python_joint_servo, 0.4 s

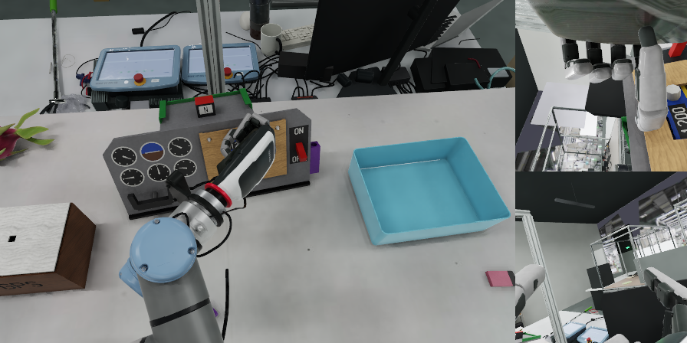R joints 86 -90 91 -190 -85 7, 729 -806 451, 70 59 40, 71 -65 -27, 102, tips 0 36 238, -2 162 228, -24 81 150, -42 83 144, -64 89 139. L joints -24 -145 -89 20 59 202, 688 -48 206, 93 15 -34, 16 -99 0, 27, tips 6 91 230, 2 140 223, 18 91 151, 38 92 152, 53 88 140. Camera 216 -44 794, 53 -4 -85, -6 -100 1
right.servo_j([1.502, -1.574, 1.589, -3.315, -1.480, 0.131])
right.gripper.move(0.102)
right.move_thumb(0.000, 0.036, 0.238)
right.move_index(-0.002, 0.162, 0.228)
right.move_middle(-0.024, 0.081, 0.150)
right.move_ring(-0.042, 0.083, 0.144)
right.move_little(-0.064, 0.089, 0.139)
left.servo_j([-0.427, -2.528, -1.547, 0.350, 1.031, 3.523])
left.gripper.move(0.027)
left.move_thumb(0.006, 0.091, 0.230)
left.move_index(0.002, 0.140, 0.223)
left.move_middle(0.018, 0.091, 0.151)
left.move_ring(0.038, 0.092, 0.152)
left.move_little(0.053, 0.088, 0.140)

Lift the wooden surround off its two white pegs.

left.servo_j([-0.406, -2.522, -1.587, 0.376, 1.013, 3.537])
left.gripper.move(0.000)
